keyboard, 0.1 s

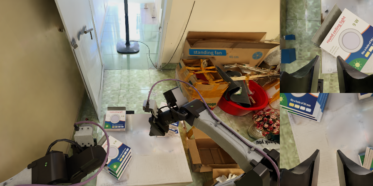R 63 620 314, -74 67 2, 20 20 96, 28. L -186 618 212, -2 67 75, 100 -2 5, 29. Camera 835, 1 75 66, 100 -2 0

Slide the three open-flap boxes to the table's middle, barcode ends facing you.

R> a13 f4 s1 k1 q4 j1 x9 L> d5 f4 s6 i2 e1 x10
